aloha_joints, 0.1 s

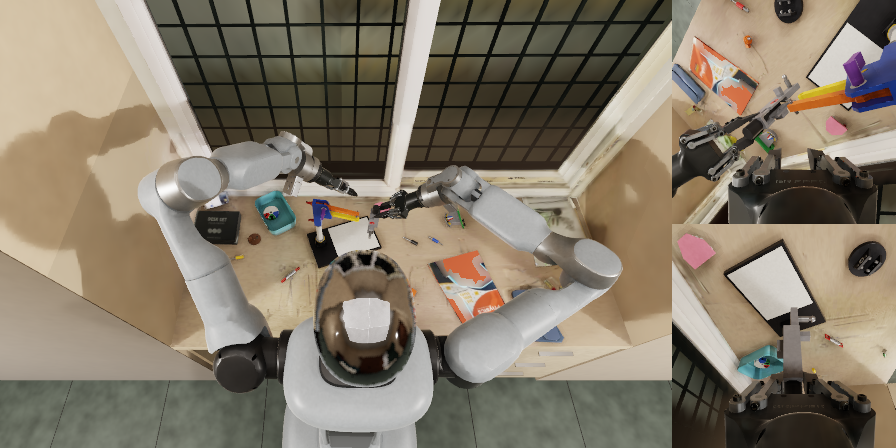R joints 19 32 -63 98 -125 25 47, 495 -85 273, 12 71 -70, -99 16 -1, 22. L joints 115 70 -53 -90 36 -28 -28, 537 -2 323, 11 -63 -77, 60 66 -46, 32. Camera -151 26 1309, 50 2 -86, 0 -100 -2
[2.000, 1.214, -0.924, -1.577, 0.625, -0.482, -0.485, 0.31, 0.323, 0.566, -1.098, 1.716, -2.184, 0.443, 0.816, 0.22]

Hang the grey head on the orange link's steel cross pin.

[2.000, 1.214, -0.924, -1.577, 0.625, -0.482, -0.485, 0.32, 0.321, 0.584, -1.094, 1.718, -2.175, 0.450, 0.798, 0.00]
